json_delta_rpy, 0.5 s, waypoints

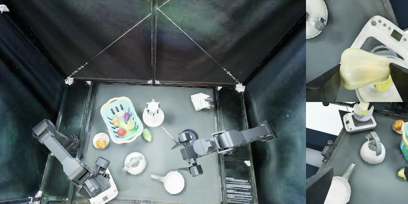R -100 -130 308, -23 73 -64, 95 30 1, 86. L -193 240 155, -8 -20 -98, -92 40 0, 54. Camera -205 -24 1218, 38 1 -92, 2 -100 0

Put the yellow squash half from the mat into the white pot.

{"left": {"position": {"x": -28.7, "y": 60.5, "z": -22.0}, "rotation": {"roll": 0.4, "pitch": 0.2, "yaw": -5.3}, "grip": 0.16}}
